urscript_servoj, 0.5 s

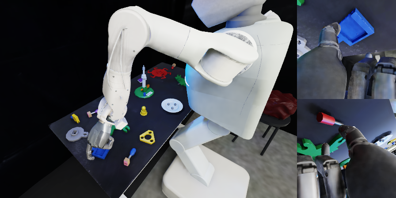R joints 77 -99 -31 103 -97 -21 18, 255 -378 48, 1 37 -93, -100 2 0, 33, tips -48 -73 202, -46 -116 201, -26 -75 100, -5 -78 93, 13 -85 83. L joints 121 -30 -103 93 37 -39 -28, 321 524 44, 0 0 -100, -39 92 0, 76, tips -53 54 199, -55 143 199, -25 77 99, -4 79 94, 15 84 84. Camera -80 660 622, 51 -60 -62, -77 -64 0
servoj([1.3390, -1.7193, -0.5495, 1.8015, -1.7008, -0.3693, 0.3216]) # right
rq_move(166) # right
set_thumb([-0.048, -0.073, 0.202]) # right
set_index([-0.046, -0.116, 0.201]) # right
set_middle([-0.026, -0.075, 0.100]) # right
set_ring([-0.005, -0.078, 0.093]) # right
set_little([0.013, -0.085, 0.083]) # right
servoj([2.1104, -0.5264, -1.7891, 1.6305, 0.6402, -0.6729, -0.4935]) # left
rq_move(52) # left
set_thumb([-0.053, 0.054, 0.199]) # left
set_index([-0.055, 0.143, 0.199]) # left
set_middle([-0.025, 0.077, 0.099]) # left
set_ring([-0.004, 0.079, 0.094]) # left
set_little([0.015, 0.084, 0.084]) # left

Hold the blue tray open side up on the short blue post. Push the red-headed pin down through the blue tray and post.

servoj([1.3314, -1.7021, -0.5672, 1.7784, -1.6899, -0.3972, 0.3238]) # right
rq_move(159) # right
set_index([-0.046, -0.115, 0.201]) # right
servoj([2.0850, -0.4652, -1.8270, 1.6462, 0.7425, -0.6570, -0.4218]) # left
rq_move(46) # left
set_thumb([-0.053, 0.055, 0.199]) # left
